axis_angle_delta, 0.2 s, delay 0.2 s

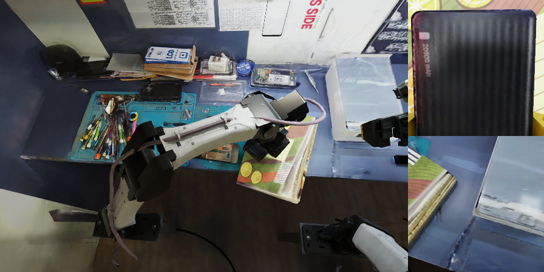R 258 -362 227, 53 17 -83, 29 -96 -1, 93. L 267 -107 91, 21 -19 -96, -67 -75 0, 63. Camera -4 3 739, 39 11 -91, 7 -99 -9

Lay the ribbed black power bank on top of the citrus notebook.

right position: 0.0 0.0 0.0; rotation: -0.30 -0.83 0.47 0.1; gripper: 9.4
left position: 1.1 -2.1 0.1; rotation: -0.45 -0.81 0.37 3.4; gripper: 5.2
